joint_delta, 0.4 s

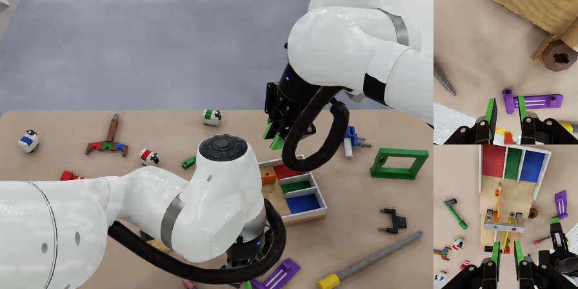R joints -121 -4 149 -104 20 108 92, 488 -70 217, -11 27 -96, -93 -37 1, 24. L joints -49 2 -2 -132 -18 135 -83, 290 -26 37, -16 -18 -97, 72 -69 1, 34. Camera -13 47 836, 62 -1 -79, -2 -100 0

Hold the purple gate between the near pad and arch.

R500500500500500500500501 L498519496494494527502501
